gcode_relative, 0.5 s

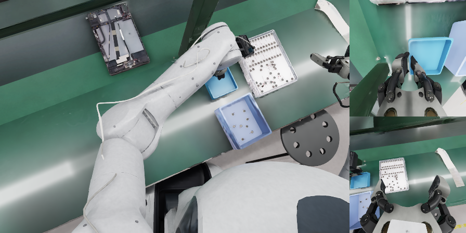R 457 -349 215, 80 20 -57, 25 -97 0, 121. L 440 -41 55, 9 -23 -97, -92 -39 0, 3. Camera 149 200 854, 16 -11 -98, -2 -99 11

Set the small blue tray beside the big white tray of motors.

T2 G91 G1 X5.0 Y-10.8 Z-28.8 A-0.1 B-0.2 C-0.2 S25.9
